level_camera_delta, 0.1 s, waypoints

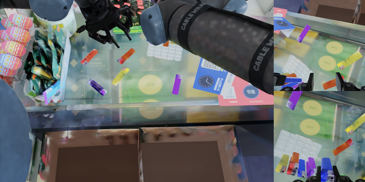R 71 597 534, -24 96 13, -94 -20 -27, 23. L -35 585 479, 45 89 -9, -85 39 -35, 40. Camera 751, 1 89 46, 100 -1 0

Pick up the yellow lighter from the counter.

R521554528478550476477 L480560458556565525501
